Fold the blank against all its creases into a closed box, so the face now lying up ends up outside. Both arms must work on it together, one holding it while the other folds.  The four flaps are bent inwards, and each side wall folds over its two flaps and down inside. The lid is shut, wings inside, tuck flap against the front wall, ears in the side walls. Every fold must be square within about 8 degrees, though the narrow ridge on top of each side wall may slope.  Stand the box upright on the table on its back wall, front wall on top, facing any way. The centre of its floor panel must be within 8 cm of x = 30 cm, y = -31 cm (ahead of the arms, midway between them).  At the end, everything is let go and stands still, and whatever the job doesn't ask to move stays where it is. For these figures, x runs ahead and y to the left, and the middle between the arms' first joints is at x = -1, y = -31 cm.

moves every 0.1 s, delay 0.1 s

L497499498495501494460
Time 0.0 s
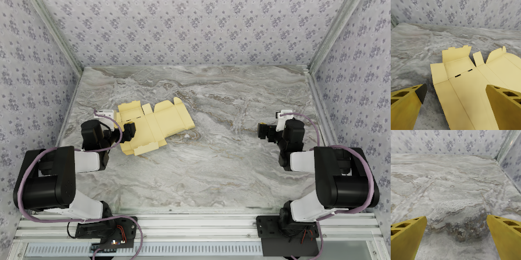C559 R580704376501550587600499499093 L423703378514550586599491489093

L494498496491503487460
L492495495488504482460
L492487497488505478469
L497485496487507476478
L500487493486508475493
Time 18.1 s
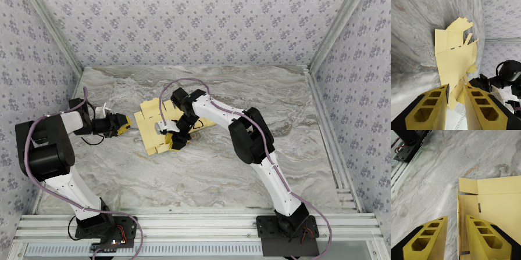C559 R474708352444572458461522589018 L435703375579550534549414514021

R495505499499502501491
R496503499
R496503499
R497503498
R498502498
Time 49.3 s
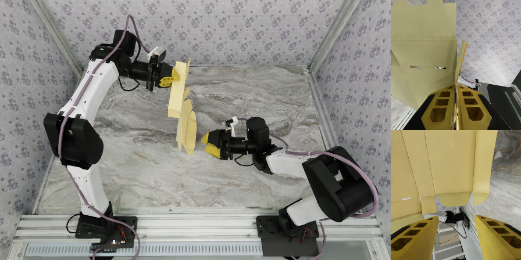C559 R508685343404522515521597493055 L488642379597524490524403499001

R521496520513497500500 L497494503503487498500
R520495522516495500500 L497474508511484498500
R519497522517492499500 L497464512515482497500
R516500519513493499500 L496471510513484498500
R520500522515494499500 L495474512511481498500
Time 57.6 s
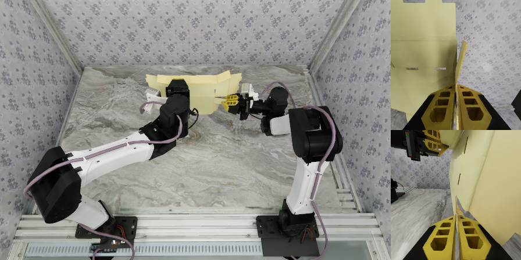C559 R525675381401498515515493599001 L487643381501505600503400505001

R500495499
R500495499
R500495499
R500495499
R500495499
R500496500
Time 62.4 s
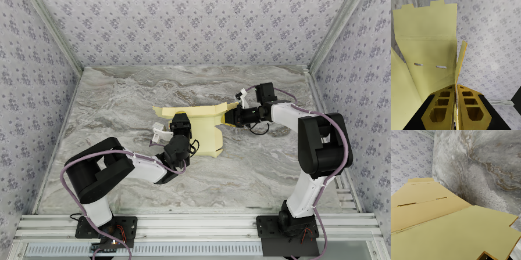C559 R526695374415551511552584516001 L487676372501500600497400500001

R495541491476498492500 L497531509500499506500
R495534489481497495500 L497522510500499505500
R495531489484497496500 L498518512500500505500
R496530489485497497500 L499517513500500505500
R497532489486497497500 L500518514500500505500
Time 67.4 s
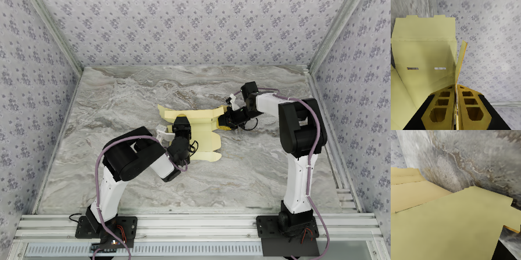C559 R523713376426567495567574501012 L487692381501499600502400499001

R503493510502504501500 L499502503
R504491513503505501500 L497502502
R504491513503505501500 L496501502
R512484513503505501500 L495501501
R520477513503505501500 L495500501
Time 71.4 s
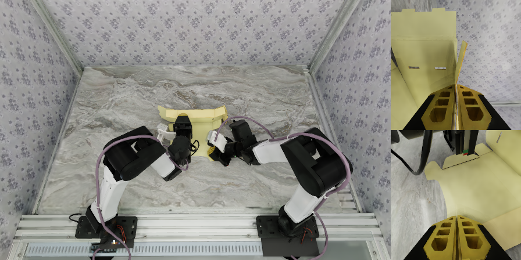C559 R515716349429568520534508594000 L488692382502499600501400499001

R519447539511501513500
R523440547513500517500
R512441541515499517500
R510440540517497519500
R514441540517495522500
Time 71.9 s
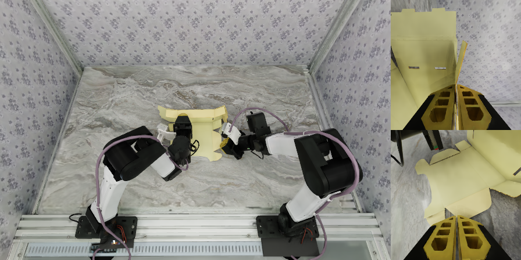C559 R525713354429567521538512592000 L488692382502499600501400499001

R521439547518496523500
R518444544517496520500
R513451535516495518500
R511455529514494517500
R513457530514496516500
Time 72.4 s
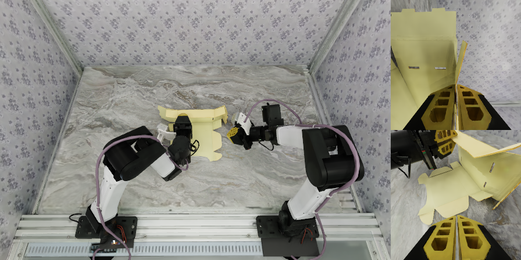C559 R532705362417552522533512594000 L488692382502499600501400499001

R514457530514497514500
R512459527514497513500
R511460525513498511500
R511462525513499510500
R511463524512499510500
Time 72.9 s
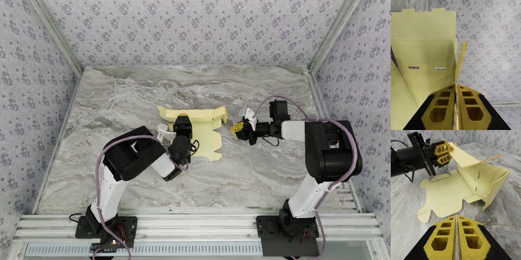C559 R536702366412544521529513595000 L488692382502499600501400499001

R511463525512499510500
R512464525512499510500
R511465523512500508500
R509466521512500507500
R507467519511500506500
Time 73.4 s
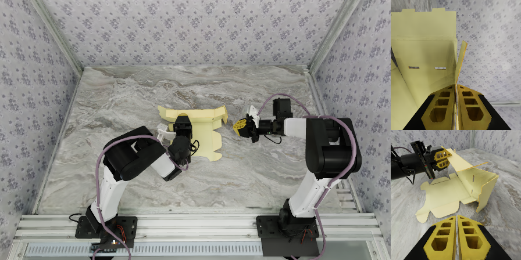C559 R538700368410540520527512595000 L488692382502499600501400499001

R507468519511500506500
R507468520511501506500
R507468520511501506500
R506472518510501505500
R504478512508500504500
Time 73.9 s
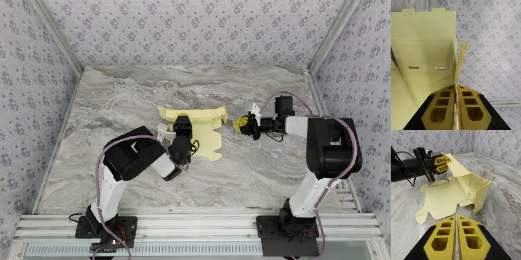C559 R539698370410537521527511596000 L488692382502499600501400499001

R501485506506500502500
R500491503503500501500
R500494502
R500495501
R500496501
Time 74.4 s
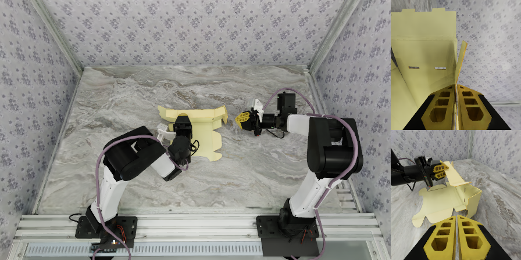C559 R540694373408532523526506596000 L488692382502499600501400499001

R500497501
hold
hold
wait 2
R497507500501508500500
R493512499501515500500
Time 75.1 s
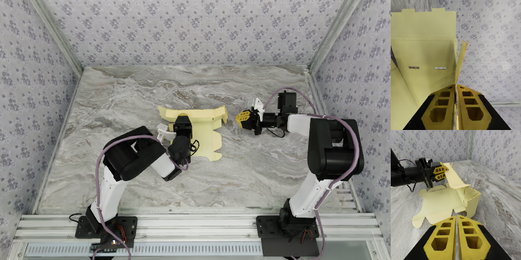C559 R540692373408532524527504596000 L488692382502499600501400499001

R490519497501521499500
R488519501501525499500
R489516508503528499500
R493513511505530499500
R487510522506525500500
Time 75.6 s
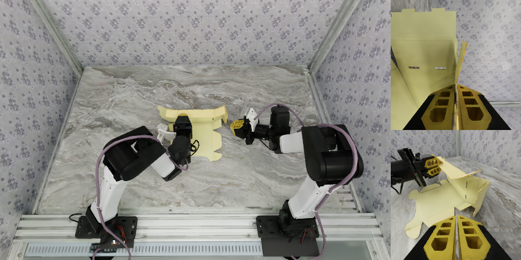C559 R535699369414533539544507590000 L488692382502499600501400499001

R482511531505520500500
R484513530503515500500
R493511531502511499500
R501505531502509499500
R507504528502507499500
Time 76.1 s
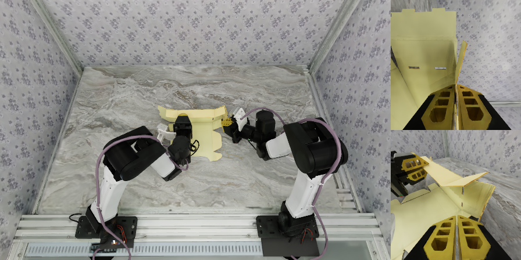C559 R527702376422532554558503581000 L488692382502499600501400499001

R512509521500506499500
R518515516498505498500
R520517514497504498500
R513517509497503498500
R506518502497501498500
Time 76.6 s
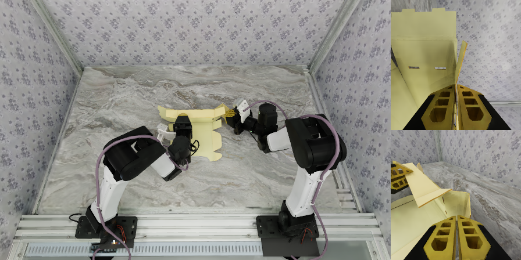C559 R531699385425529560562501578000 L488692382502499600501400499001

R504516491497495498500
R507514484497490497500
R510512478497486497500
R510507475497484497500
R505492477499480498500
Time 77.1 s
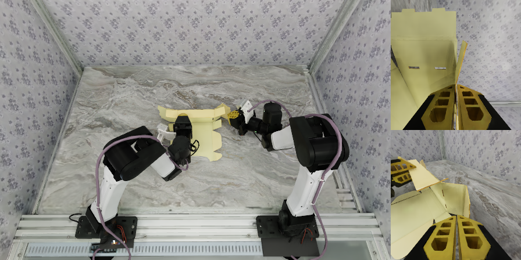C559 R533701383422530555558502582000 L488692382502499600501400499001

R501478482500477498500
R498468487501477499500
R497466486499478499500
R495465484495484499500
R493463486493490499500
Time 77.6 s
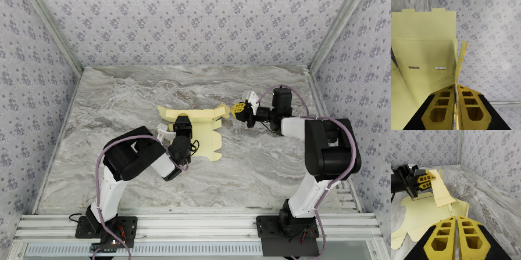C559 R535686381411529535535497593000 L488692382502499600501400499001

R480479489493494499500
R467495493493497499500
R460512496493498499500
R472527500493500498500
R491538506496503498500
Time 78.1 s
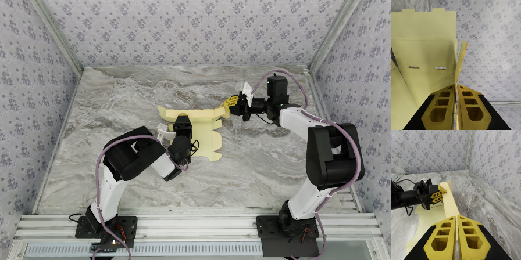C559 R525676378408529525526499597000 L488692382502499600501400499001

R503550509496505498500
R506558506495505497500
R504557504495504497500
R502552503497504497500
R498548503498503498500
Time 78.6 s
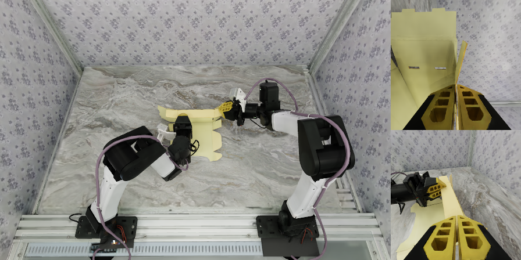C559 R523686380408529525526501597000 L488692382502499600501400499001

R495546501498503498500
R506549500497503498500
R519552499497503497500
R518545497497503497500
R519550496498502498500
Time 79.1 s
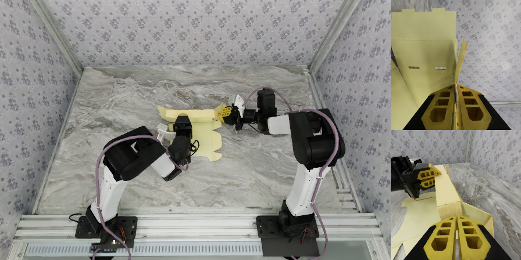C559 R525697382408530527528501596000 L488692382502499600501400499001

R515554494
R511550492
R498542490497499499500
R484528490
R477516491
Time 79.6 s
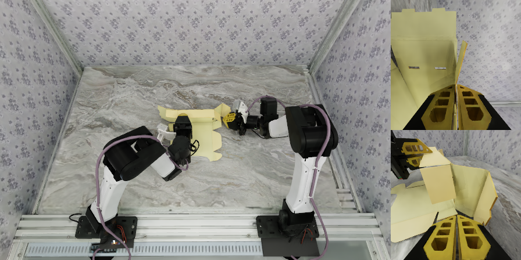C559 R529708383409530529530501595000 L488692382502499600501400499001

R476513490497499499500
R479512491496501498500
R479514491494502497500
R484517490493502496500
R489520490492502496500 L502500499
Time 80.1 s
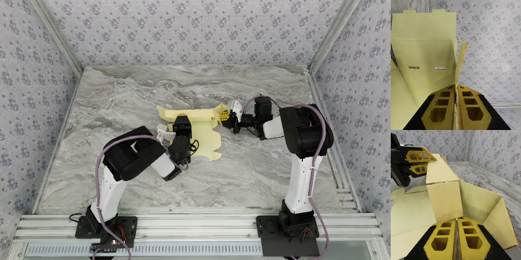C559 R523705384408527528528496596000 L487692382500499600501400499001

R505518489492501497500 L505500499500503500500
R520516489492501497500 L505501499500503500500
R519499488492500497500 L505501499500503500500
R514481487493500497500 L505500499500503500500
R499480488496499498500 L505500499500503500500
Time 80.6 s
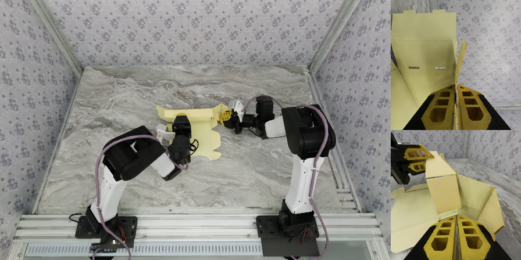C559 R526705383409530529530500595000 L486692382499499600501400499001

R489488489497498499500 L505500499500503500500
R486506491496498499500 L505500499500503500500
R488515491494499498500 L505500499500503500500
R489514494494500498500 L504500499500503500500
R491514496495501498500 L504500499500503500500
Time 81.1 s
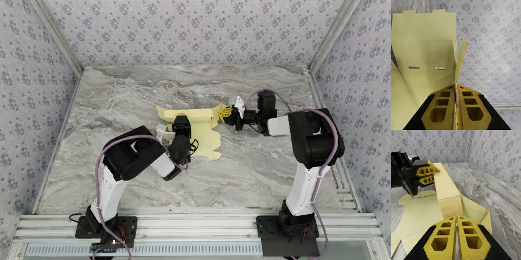C559 R524697382408529528528498596000 L486692382499499600501400499001

R490515497495502498500 L504500499
R489514498496502498500 L504500499
R489514499497502498500 L503500499
R493514501498502498500 L503500499
R496514502498503498500 L503500499
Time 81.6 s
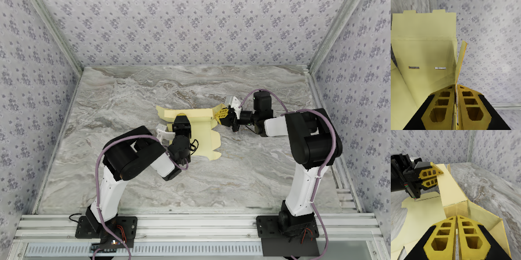C559 R520697380408529526527501596000 L486692382499499600501400499001

R498514502498503497500 L503500499
R499515502498503497500 L503501499
R498515501498502497500 L503500499
R498514501498502498500 L503500499
R499514501498502498500 L503500499
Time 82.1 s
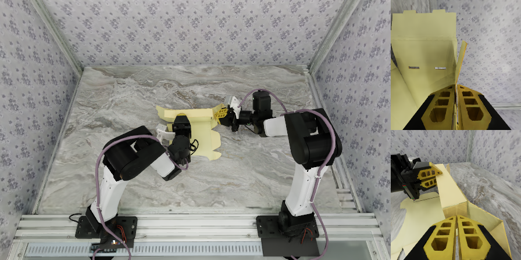C559 R520697381408530527528501596000 L486692382499499600501400499001

R500512500 L503501499
R501508500 L503500499
R500504499 L503500499
R500503498 L503501499
R500503498 L503500499
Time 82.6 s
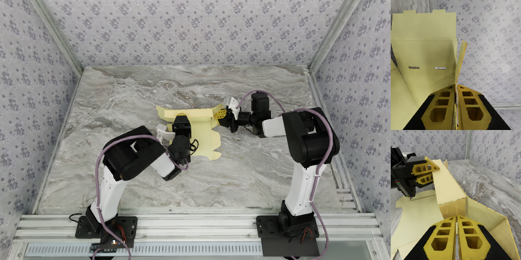C559 R520700381409532528530501595000 L486692382499499600501400499001

R500503497 L503500499
R500502497 L503500499
R500502497 L503500499
R500502497 L503501499
R500501498 L503501499
L503500499
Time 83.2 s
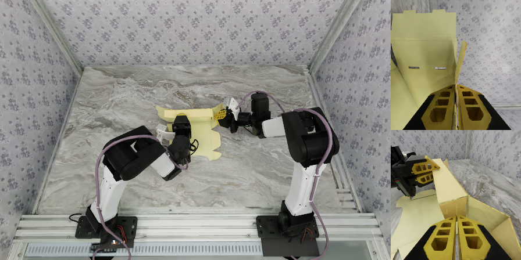C559 R520700381409532528530502595000 L486692382499499600501400499001

L503500499
L503500499
R516491497498497494500 L503501499
R532482495497496488500 L503500499
R529460496498492490500 L503500499
R522434500502489494500 L503500499
R508442510502485498500 L503500499
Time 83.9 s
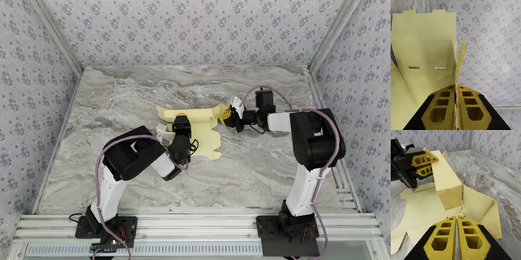C559 R525701381412541525529505596000 L486692382499499600501400499001

R499462516499482500500 L503501499
R500484513496485501500 L503500499
R502503515492486500500 L503500499
R503506516491486501500 L503500499
R502497520494486502500 L503501499
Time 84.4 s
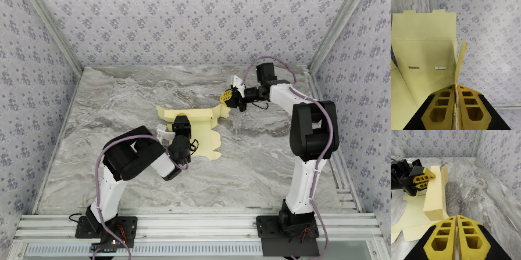C559 R525687394411543512512498599000 L486692382499499600501400499001

R503505508496490503500 L503500499
R504517492494494503500 L503500499
R504527486493496503500 L503501499
R503534490494498504500 L503500499
R503539494495498504500 L503500499
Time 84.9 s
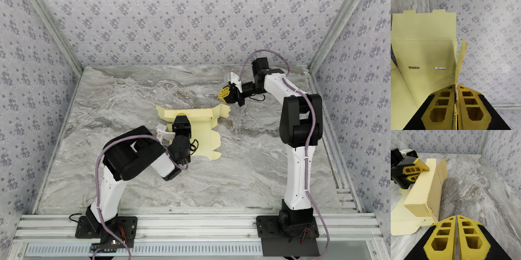C559 R525693399411545503503499600000 L486692382499499600501400499001

R502539497497499504500 L503500499
R501526487499504504500 L503500499
R500513475500509504500 L503500499
R499498471500515504500 L504500499
R492478479505517504500 L505500499
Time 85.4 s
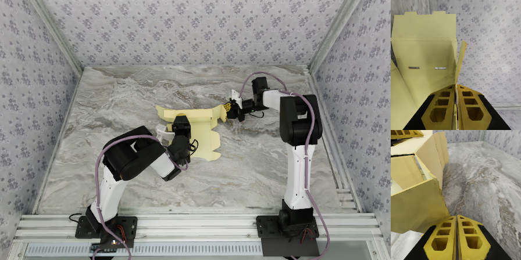C559 R528711394411545505508505600000 L486692382499499600501400499001

R487470489507520504500 L505501499
R491469502510524503500 L505501500
R498470509510528502500 L505501499
R500470512510530502500 L505500500
R499470514510531502500 L505500500
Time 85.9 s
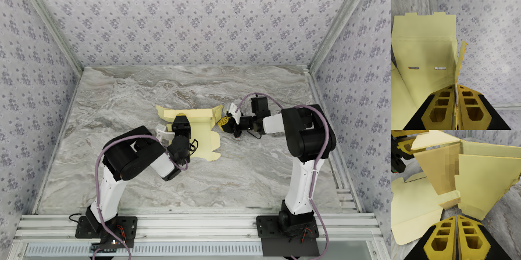C559 R525712380414546523531509595000 L486692382499499600501400499001

R499470515510531503500 L505501499
R500470516510532503500 L504501499
R502471516510533503500 L504500500
R503470516510533502500 L505501499
R505470516510534502500 L504500499
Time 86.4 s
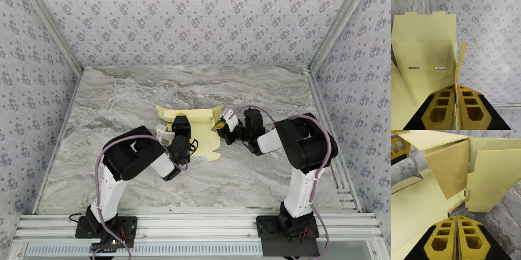C559 R522713376429548552562507578000 L486692382499499600501400499001

R506469516510534503500 L504500500
R508471516510535503500 L504501500
R509472515509535503500 L504501499
R511472514509535503500 L504500499
R512472513509536503500 L504500499
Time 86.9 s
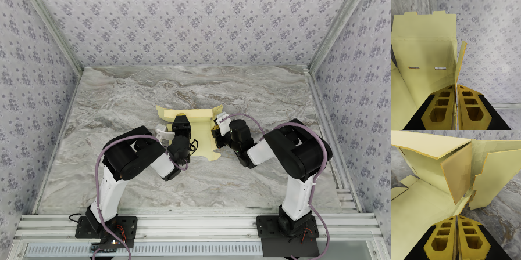C559 R519712376452549573584502554000 L486692382499499600501400499001

R513472511509536503500 L504501500
R513473512508530503500 L504500500
R513474513507524503500 L504500500
R511474515507517503500 L504500499
R508475514507512503500 L504501499
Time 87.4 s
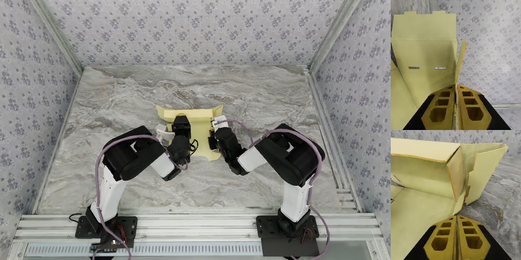C559 R519711375475547585596500529000 L486692382499499600501400499001

R506476513506509503500 L504500499
R503477512506506503500 L504500500
R501477512506505502500 L504500500
R500477511506504502500 L503501500
R500479510505504502500 L503500500
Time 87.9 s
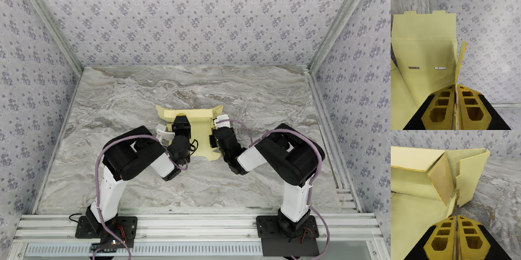C559 R521710376480545587598500522000 L486692382499499600501400499001

R500484506503502502500 L503500500
R501492503 L503500500
L503500500
R501503500 L503500499
R500503499 L503500499
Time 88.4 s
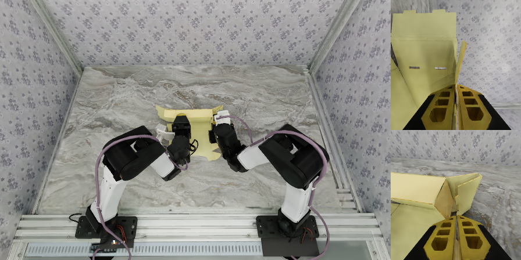C559 R521705378481541589598501520000 L486692382499499600501400499001

R499502499 L503500499
L503500500
L503500500
R510498502502494500500 L503500500
R521494503504487500500 L503500500
R519494502504488500540 L503500500
R509493499504490501540 L503500499
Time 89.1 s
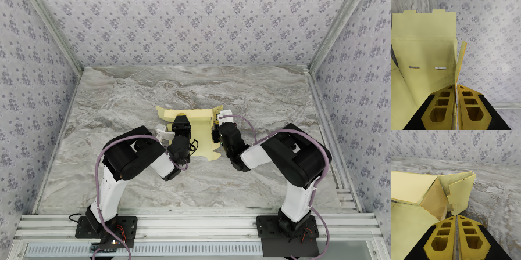C559 R526706380480542589598501522007 L486692382500499600501400499001

R493492497504490501534 L503500500
R489494495503491501509 L503500500
R493496495503493500505 L503500500
R494496495503495500500 L503500499
R497497496502496500500 L503500500
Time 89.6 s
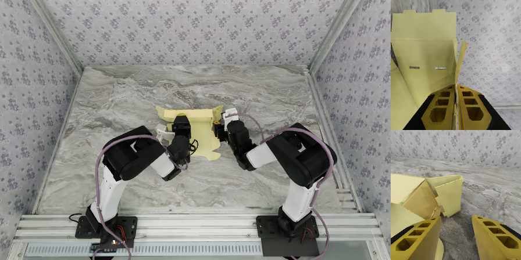C559 R528705380475540588596501527047 L486692382500499600501400499001

R498497497 L503500500
R499498498 L503500500
L503500500
L503500500
R501502500 L503500500
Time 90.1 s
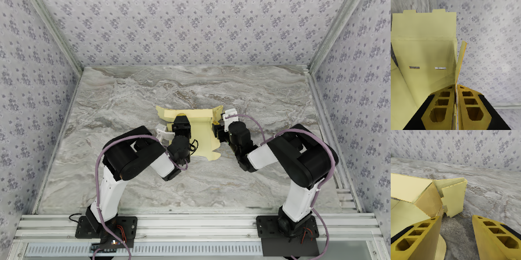C559 R527703379472538588595501530047 L486692382500499600501400499001

R499503506 L503500499
R498503511500499500500 L503500499
R498503515 L503500500
R496503518 L502500500
R498504520 L502500500
R499506520 L502500500
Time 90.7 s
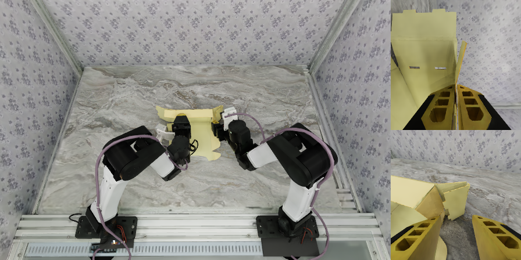C559 R526703381470537588595501532047 L486692382500499600501400499001

R502507515 L502500500
R503508512 L502500500
R506509507498503499500 L503500499
R507509504498506499500 L503500499
R508509501498508499500 L502500500
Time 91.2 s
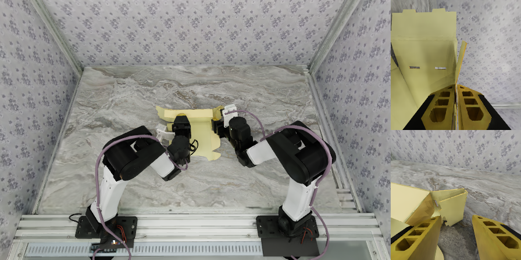C559 R526702384470536588595501532047 L486692382500499600501400499001

R510509499498510500500
R514509498497513500500
R515509496497515500500 L502500500
R516509496497516500500 L503500500
R518509496497517500500 L503500500
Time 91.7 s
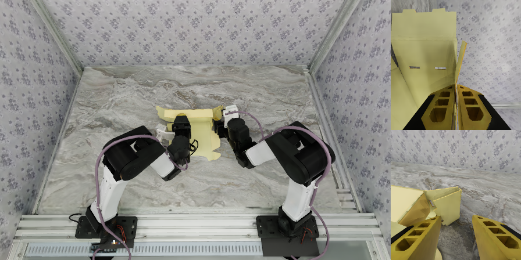C559 R528702383477536590597501525047 L486692382500499600501400499001

R517509496497514500500 L503500499
R518509496497514500500 L502500500
R519509496497513500500 L502500500
R516508497497512499500
R513508497497509499500 L502500500
